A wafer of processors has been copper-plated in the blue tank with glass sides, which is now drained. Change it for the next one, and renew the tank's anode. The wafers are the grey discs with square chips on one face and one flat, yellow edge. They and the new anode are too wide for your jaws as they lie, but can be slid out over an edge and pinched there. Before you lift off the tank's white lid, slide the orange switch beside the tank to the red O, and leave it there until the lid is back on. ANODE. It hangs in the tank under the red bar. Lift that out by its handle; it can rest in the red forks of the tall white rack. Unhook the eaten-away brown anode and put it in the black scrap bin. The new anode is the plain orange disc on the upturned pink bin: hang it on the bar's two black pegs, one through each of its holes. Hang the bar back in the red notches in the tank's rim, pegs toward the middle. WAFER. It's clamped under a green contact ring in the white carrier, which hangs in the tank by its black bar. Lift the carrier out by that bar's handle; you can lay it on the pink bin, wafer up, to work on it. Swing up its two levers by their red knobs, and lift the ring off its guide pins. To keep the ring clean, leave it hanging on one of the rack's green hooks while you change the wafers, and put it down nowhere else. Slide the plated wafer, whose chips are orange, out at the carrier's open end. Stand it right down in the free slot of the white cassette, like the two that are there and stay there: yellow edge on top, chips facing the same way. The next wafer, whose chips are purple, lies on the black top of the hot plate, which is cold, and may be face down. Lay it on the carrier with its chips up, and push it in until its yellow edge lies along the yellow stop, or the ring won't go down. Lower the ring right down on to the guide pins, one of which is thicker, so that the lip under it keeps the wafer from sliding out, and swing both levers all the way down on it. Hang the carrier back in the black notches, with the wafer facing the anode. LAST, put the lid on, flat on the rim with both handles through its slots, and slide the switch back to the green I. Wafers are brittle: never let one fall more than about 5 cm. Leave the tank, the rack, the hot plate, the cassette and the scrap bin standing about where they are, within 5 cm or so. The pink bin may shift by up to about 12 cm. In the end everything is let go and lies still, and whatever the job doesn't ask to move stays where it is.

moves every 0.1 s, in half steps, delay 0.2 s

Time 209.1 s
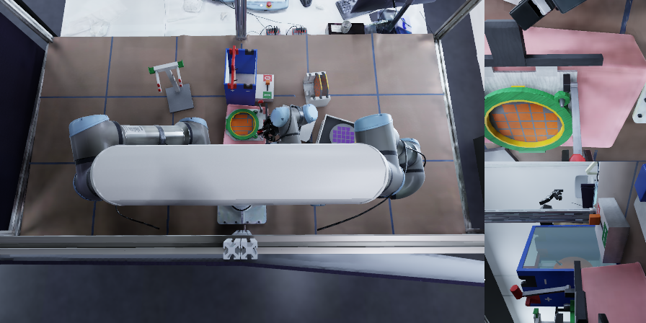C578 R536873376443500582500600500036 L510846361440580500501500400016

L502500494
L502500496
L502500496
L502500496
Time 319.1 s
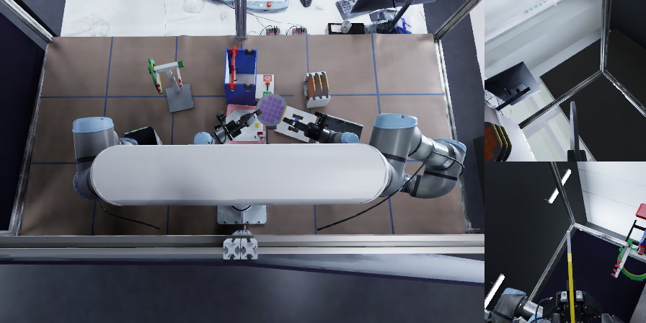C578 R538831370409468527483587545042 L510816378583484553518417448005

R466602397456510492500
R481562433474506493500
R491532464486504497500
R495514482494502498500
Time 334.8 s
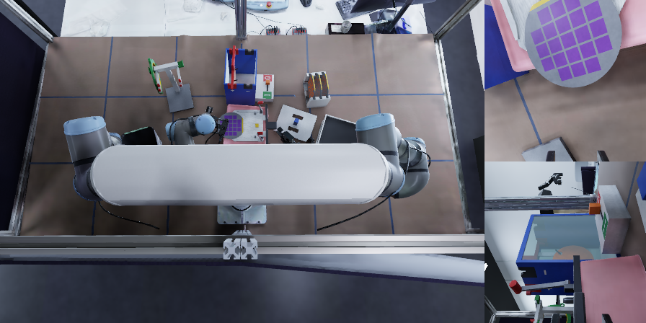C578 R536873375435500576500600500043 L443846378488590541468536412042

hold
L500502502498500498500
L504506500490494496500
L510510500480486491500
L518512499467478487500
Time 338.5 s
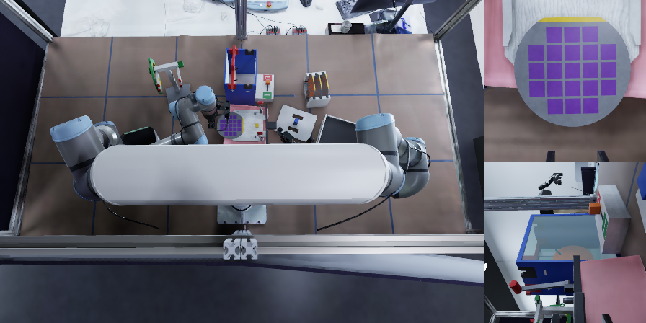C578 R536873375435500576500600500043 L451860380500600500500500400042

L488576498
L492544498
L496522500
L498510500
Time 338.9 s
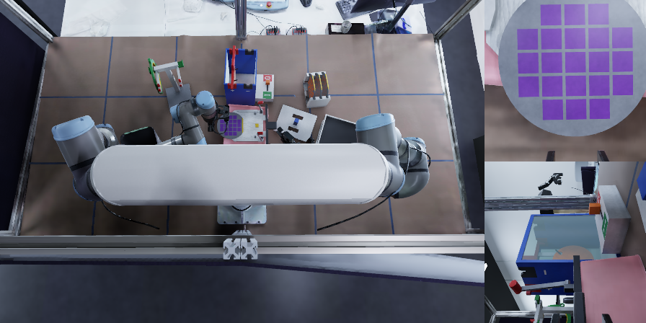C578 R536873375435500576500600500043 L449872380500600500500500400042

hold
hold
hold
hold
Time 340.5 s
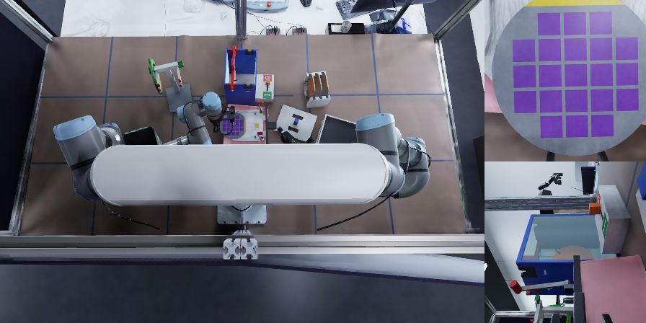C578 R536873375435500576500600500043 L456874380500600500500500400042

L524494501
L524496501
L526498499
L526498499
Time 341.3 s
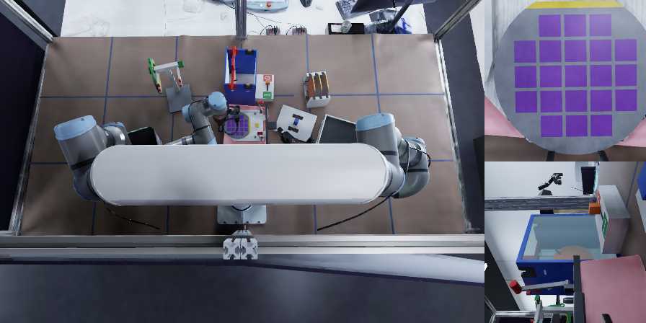C578 R536873375435500576500600500043 L462873380500600500500500400042

L528500501
L528500501
L528498501
L528498499
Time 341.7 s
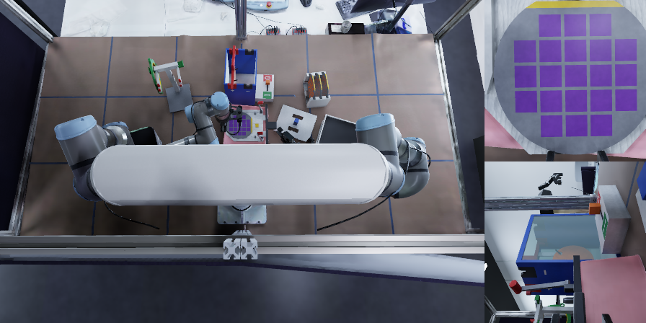C578 R536873375435500576500600500043 L465873380500600500500500400042

L526498499
L520500499
L514500499
L504496500
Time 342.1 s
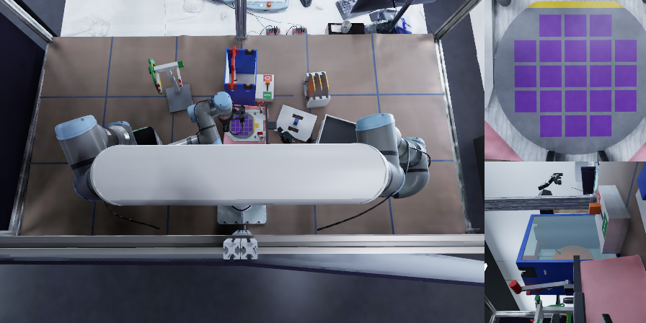C578 R536873375435500576500600500043 L468873380500600500500500400042

L496492500
L494480500
L494468500
L494458500
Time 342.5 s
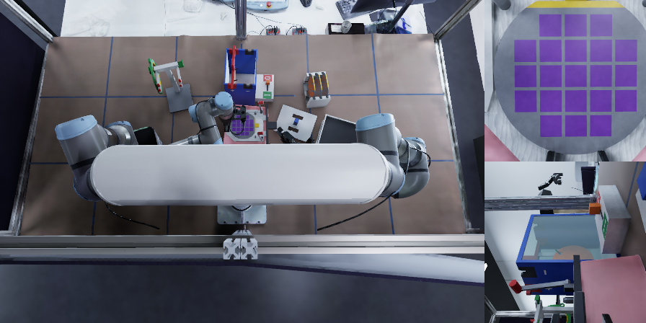C578 R536873375435500576500600500043 L469873380500600500500500400042

L494458502
L498466502
L500476502
L500484502
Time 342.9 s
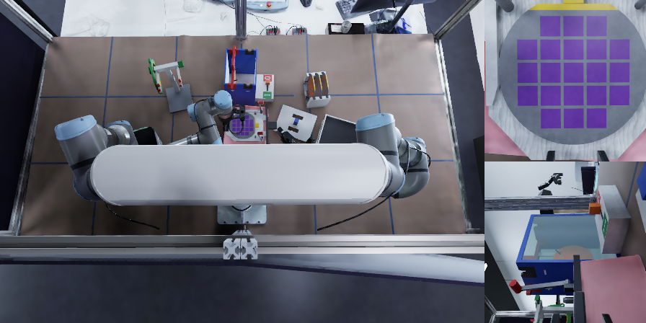C578 R536873375435500576500600500043 L468870379500600500500500400042

L500490502
L502494502
L502494502
L502496502
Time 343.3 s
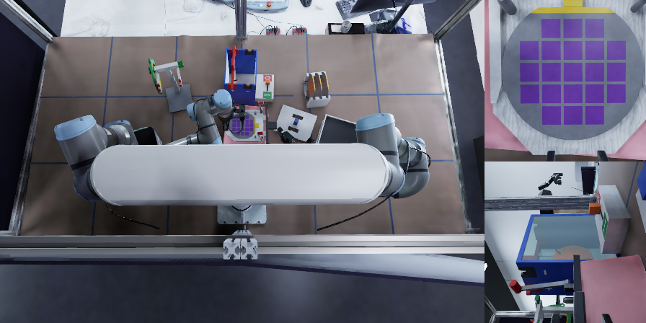C578 R536873375435500576500600500043 L468868379500600500500500400042

hold
hold
hold
hold
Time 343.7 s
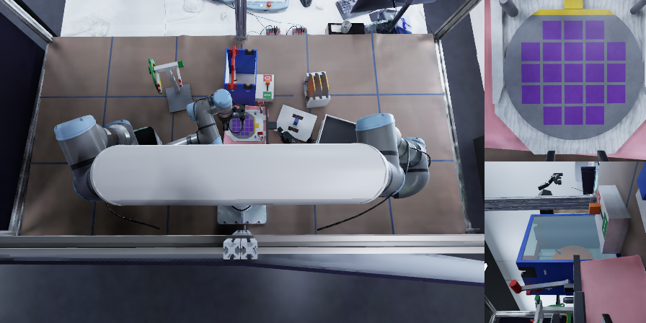C578 R536873375435500576500600500043 L468867380500600500500500400042

L504470502
L512406502
L514342499
L512326498
L508360498
L504408496
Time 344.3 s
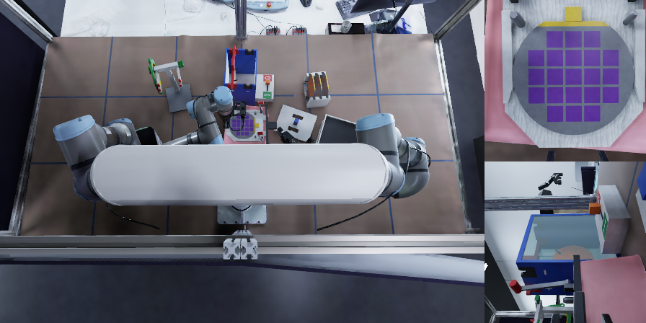C578 R536873375435500576500600500043 L469858380500600500500500400042

L500450498
L500476498
L500490498
L500496500
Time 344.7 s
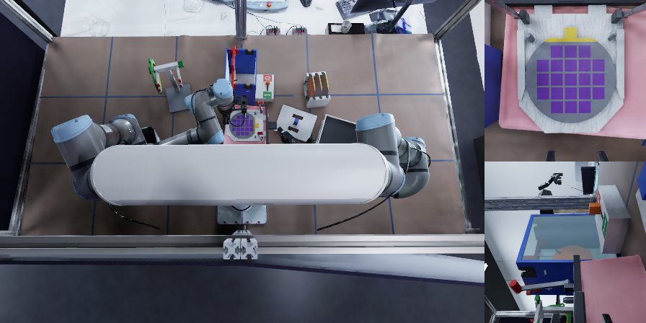C578 R536873375435500576500600500043 L470844380500600500500500400042

hold
hold
hold
hold
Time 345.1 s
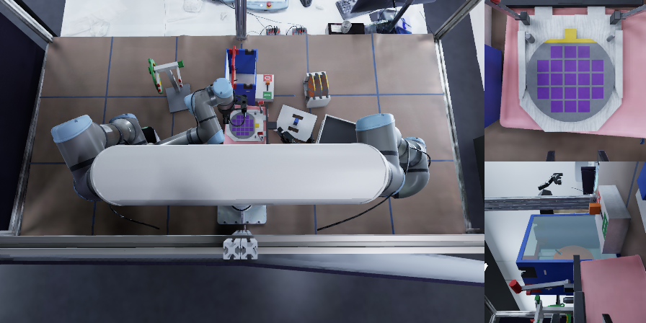C578 R536873375435500576500600500043 L470843380500600500500500400042

L484504501496500500500
L444506502486500499500
L394504502472498495500
L348496500458496490500
L324482497449494482500
L328468493449492478500
L360466493459492478500
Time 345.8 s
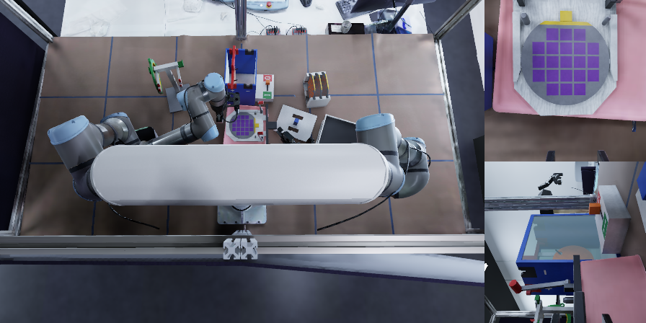C578 R536873375435500576500600500043 L460844380502599490501490401042

L404472494471494483500
L444480496484496489500
L470490497492498494500
L486494499
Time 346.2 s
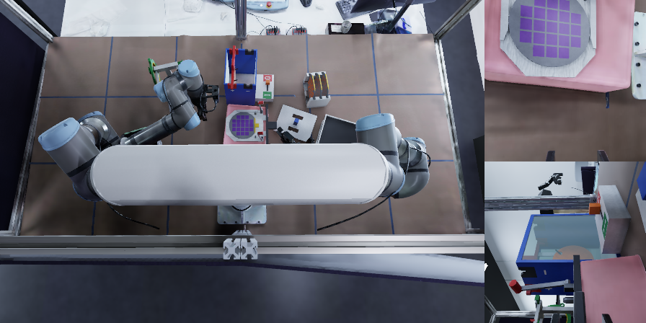C578 R536873375435500576500600500043 L442840379510596472502472404042

L492498498
L496500498
hold
hold
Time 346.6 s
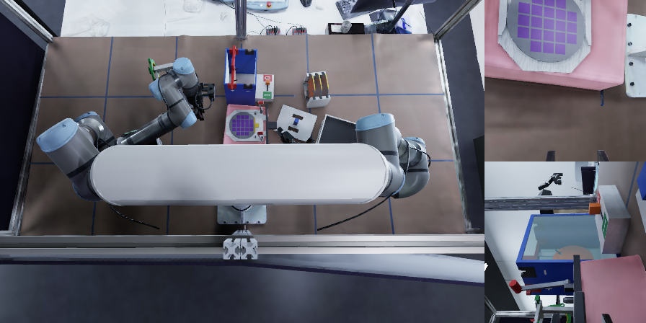C578 R536873375435500576500600500043 L440839379512595470502470405042

L494502498498498500500
L476506493492496500500
L449510484482490499500
L419512473470482497500
L390512462460474494500
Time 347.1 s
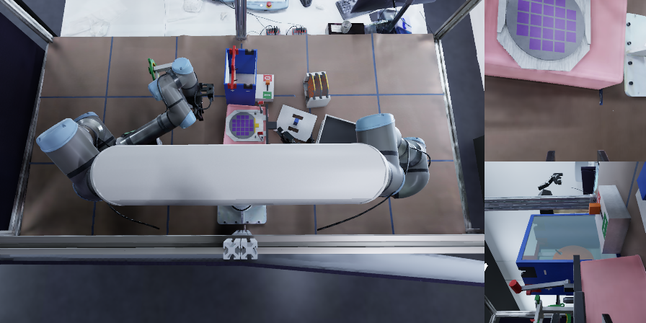C578 R536873375435500576500600500043 L438839379513594469502468405042

L368508455451464488500
L356500454447452480500
L350488458445442474500
L351476468447432466500
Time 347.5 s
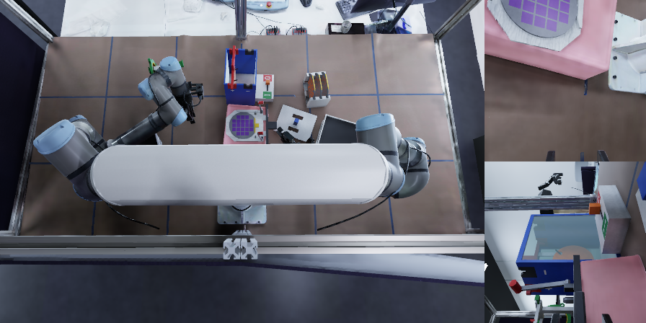C578 R536873375435500576500600500043 L426841374518588456510454412042

L355464484452422460500
L360454501460414456500
L363450521468408453500
L363446539478406455500
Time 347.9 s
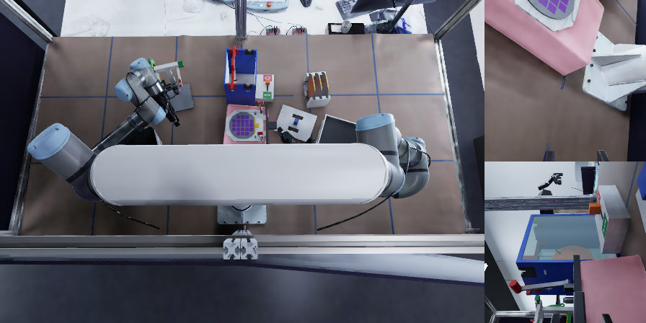C578 R536873375435500576500600500043 L408839370542573446524434429042

L366448553486406456500
L368452561495412462500
L378458561501420468500
L394464554503434476500
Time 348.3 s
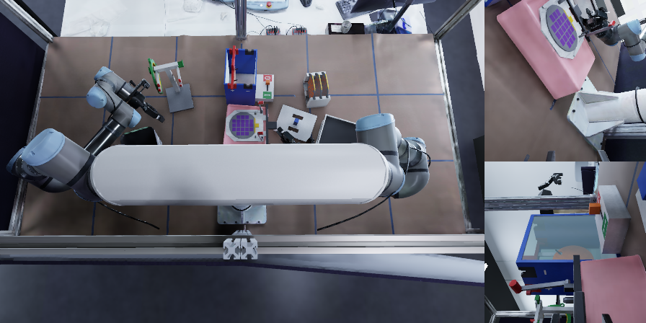C578 R536873375435500576500600500043 L392832373572557460534421449042

L418474541505450482500
L445484528504468490500
L469490515502482494500
L484496509502492498500
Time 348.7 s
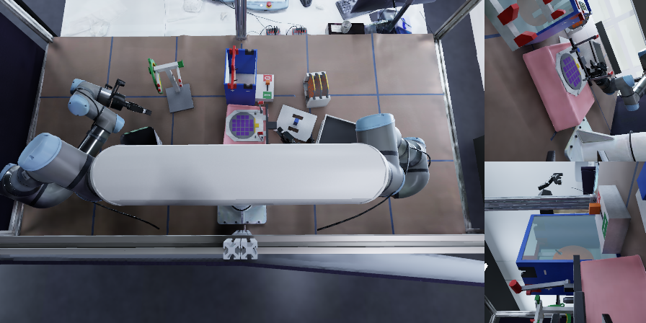C578 R536873375435500576500600500043 L379828380586548484538417459042

L494498504
hold
hold
hold
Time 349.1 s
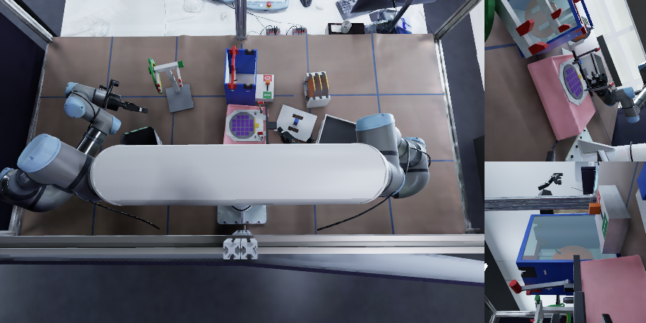C578 R536873375435500576500600500043 L376827381588546489539417461042

L502502510502498496500
L505508538510496488500
L509516578521492475500
L509526622533486463500
L504532658546480452500
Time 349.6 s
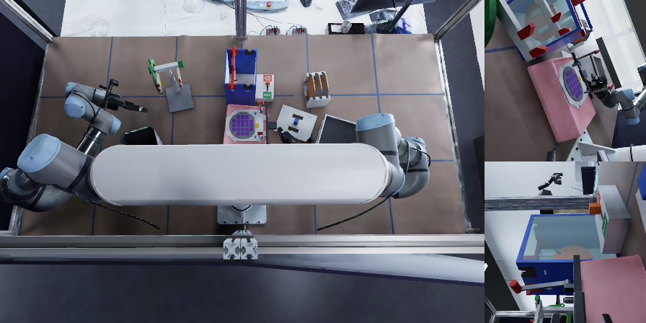C578 R536873375435500576500600500043 L376827383589545491538417460042

L495534680554474446500
L483536689558468446500
L473534679556466450500
L466530655550468458500
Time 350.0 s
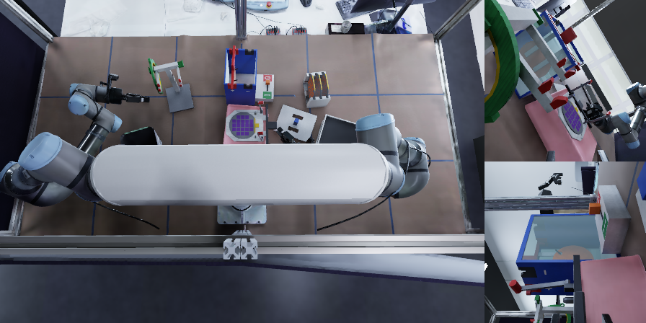C578 R536873375435500576500600500043 L377830400596528504526419448042

L469524617539472468500
L477516575525482479500
L486510543516488487500
L493506520508494494500
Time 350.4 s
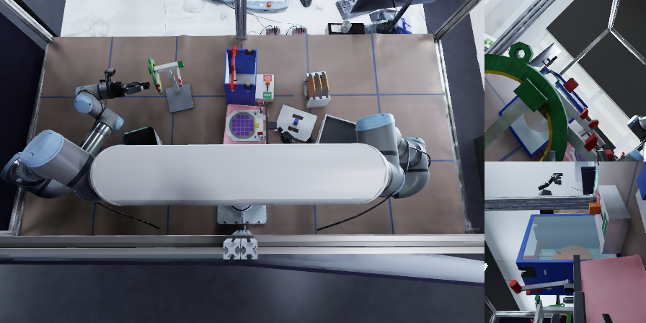C578 R536873375435500576500600500043 L373834419597508521520427434042

L496504510
L500504504
hold
hold
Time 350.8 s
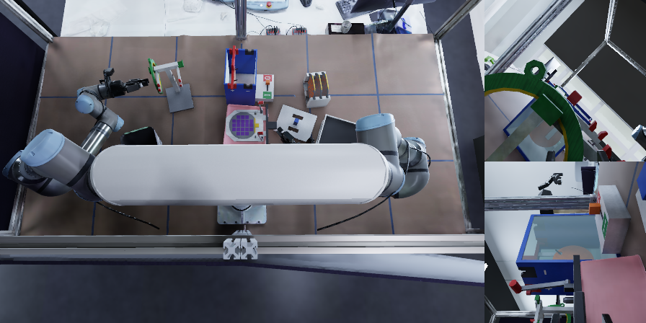C578 R536873375435500576500600500043 L372834423597503525520430432042

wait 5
L506500500
L512500502500500500505
L516500503
L520498505
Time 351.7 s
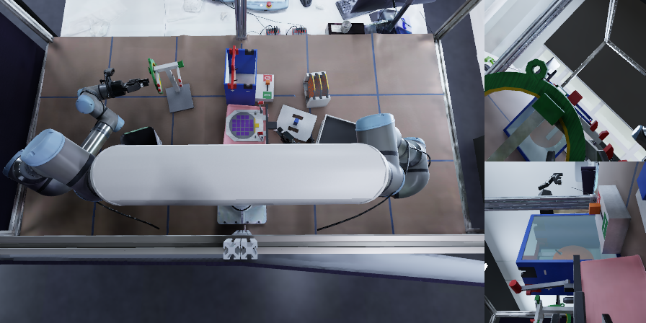C578 R536873375435500576500600500043 L372835423597503525520430432042

L520498505500500498505
L520498505
L518498505
L516498505
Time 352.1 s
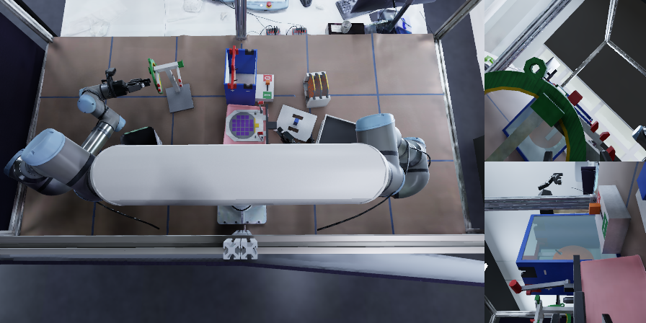C578 R536873375435500576500600500043 L374835424597503525519430432046

L514498503
L514498503
L512498504
L512498504
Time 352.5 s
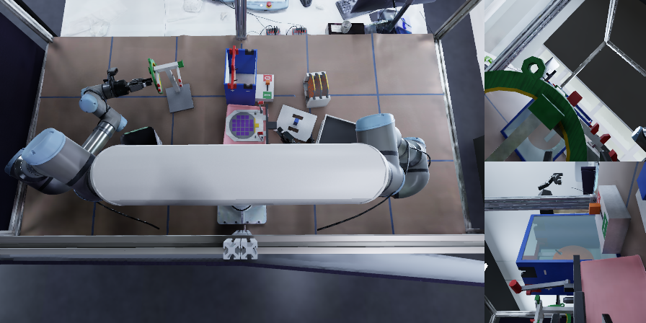C578 R536873375435500576500600500043 L376835424597502525519429432046

L510498504
L510498504
L510500502
L510500502
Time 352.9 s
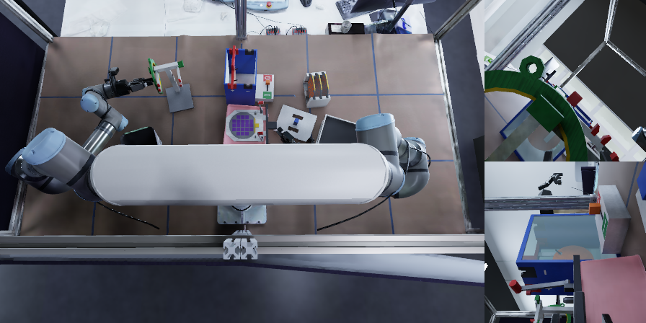C578 R536873375435500576500600500043 L378835424597502525519429432046

L508500502
L508498502
L508498504502500498500
L508498504
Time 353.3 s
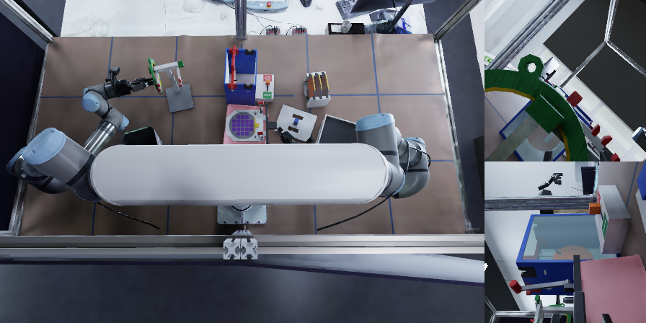C578 R536873375435500576500600500043 L379835425597502525519429432046

L510498504
L508500504
L506500502
L504500502
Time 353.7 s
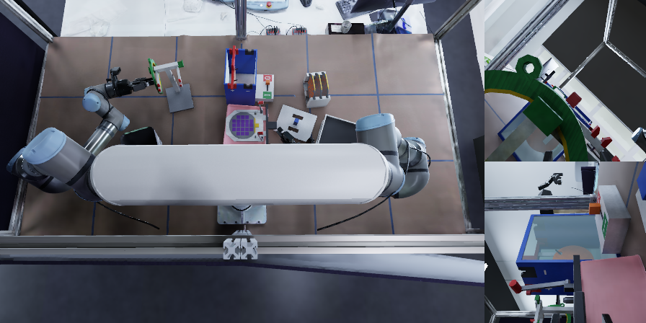C578 R536873375435500576500600500043 L380835425597501525518430431046

hold
hold
hold
L500500500500500500460
L500500500500500500460
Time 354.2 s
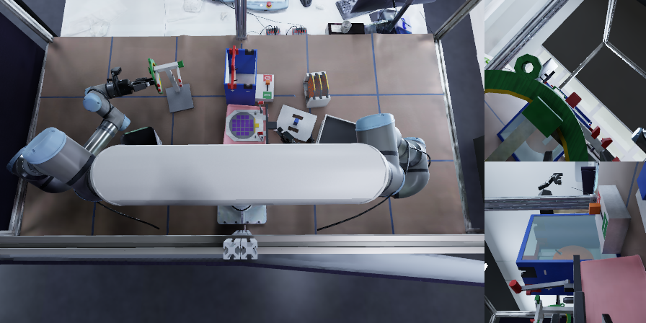C578 R536873375435500576500600500043 L380835425597501525518430431046

L500500500500500500460
hold
L500500500500500500463
L500500500500500500477
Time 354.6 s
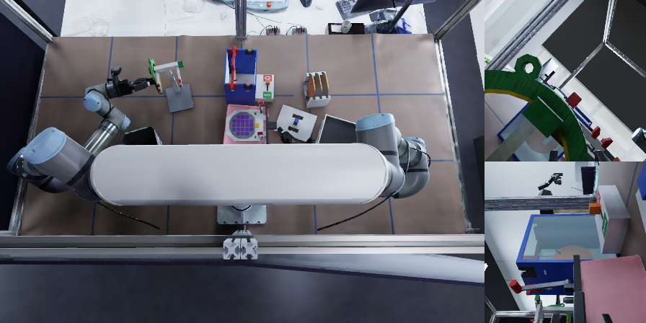C578 R536873375435500576500600500043 L380835425597501525518430431030

L500500500500500500478
L500500500500500500478
L500488500500500500478
L500468500
L500456500
L498460500
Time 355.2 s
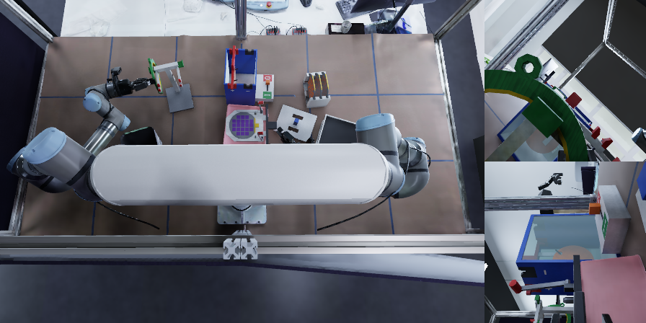C578 R536873375435500576500600500043 L381835425597501525518430431022

L496470500
L498482500
L498490500
L498496500
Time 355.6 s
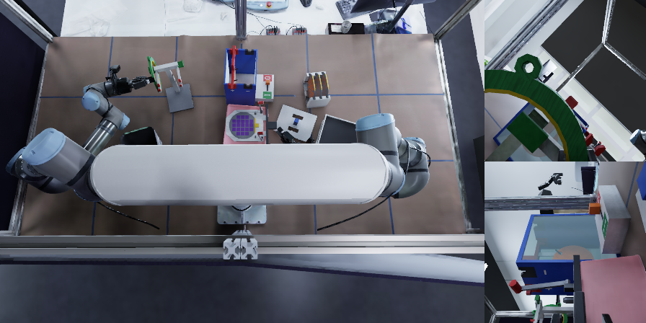C578 R536873375435500576500600500043 L381830425597501525518430431022

hold
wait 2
L476498495
L433494485
L413492479
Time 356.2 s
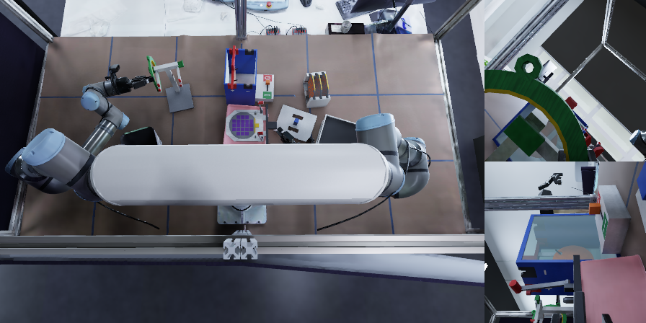C578 R536873375435500576500600500043 L380829425597501525518430431022

L423494481
L443496486
L468498491
L484500497
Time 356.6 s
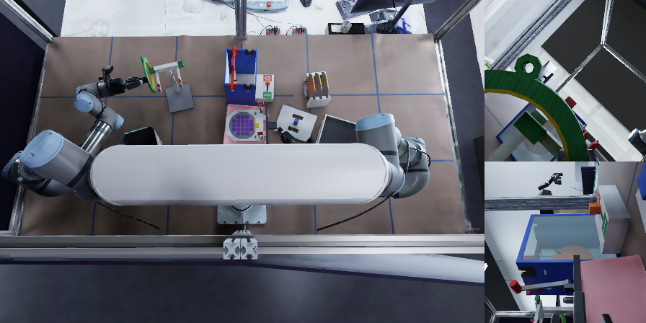C578 R536873375435500576500600500043 L372828423597501525518430431022

L492502498
L496502500
hold
hold
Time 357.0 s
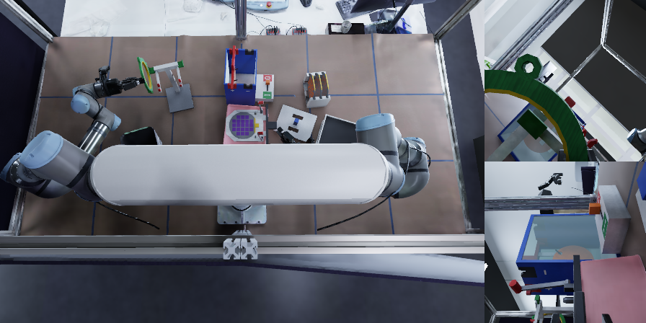C578 R536873375435500576500600500043 L370828423597501525518430431022

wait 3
L502476488502504502490
L500418458510512508490
L499346416519522517490
L495294374527528527490
L496324388523524525490
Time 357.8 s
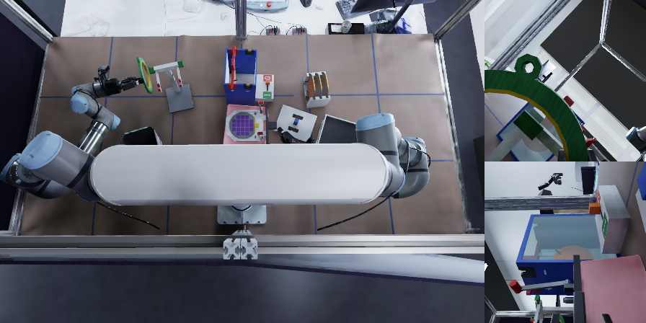C578 R536873375435500576500600500043 L369825421597502523518431430022

L495328378525522529490
L496366394521516525490
L497404422515512519490
L498440448511508514490
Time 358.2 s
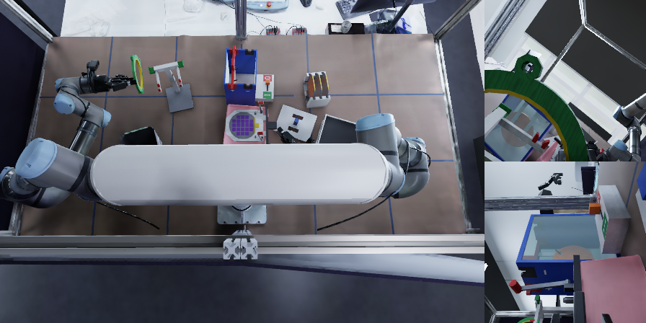C578 R536873375435500576500600500043 L369803408599510513517440422022

L499468470504504508490
L499484484
L500492492
L500496496
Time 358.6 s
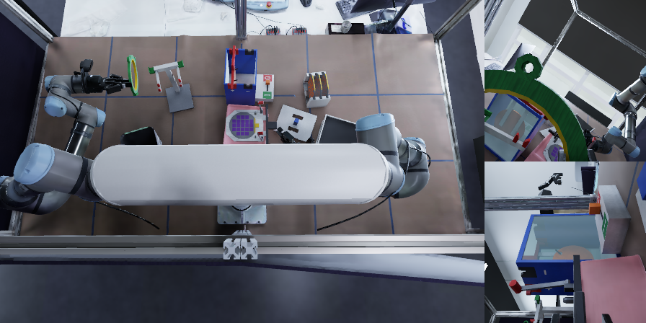C578 R536873375435500576500600500043 L368794400598516510517445418022

hold
hold
L529498485500510504490
L596494446503532514490
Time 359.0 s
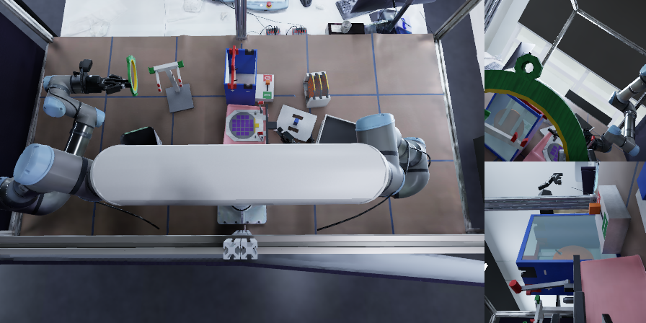C578 R536873375435500576500600500043 L368793399598517510518445418022

L670488393505560528490
L722486343512582540490
L687488363511570536490
L675490355515570537490
L631492379515554531490
